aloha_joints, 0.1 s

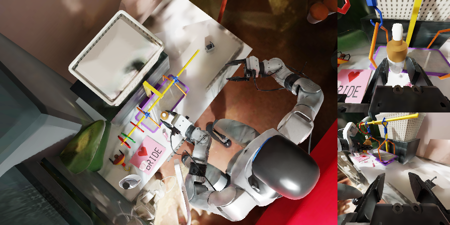R joints 2 -54 24 31 61 -39 55, 252 -242 127, 73 66 -18, 67 -74 -2, 50. L joints -29 23 -59 -6 -45 6 69, 334 46 112, 94 10 -32, 10 -99 -1, 32. Camera 246 141 1170, 8 -11 -99, -78 -63 0
[-0.510, 0.408, -1.021, -0.104, -0.779, 0.105, 1.212, 0.39, 0.031, -0.944, 0.417, 0.538, 1.073, -0.682, 0.962, 0.60]

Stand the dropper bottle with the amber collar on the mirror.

[-0.542, 0.356, -1.003, -0.020, -0.757, 0.085, 1.230, 0.00, 0.031, -0.944, 0.417, 0.538, 1.073, -0.682, 0.962, 0.61]
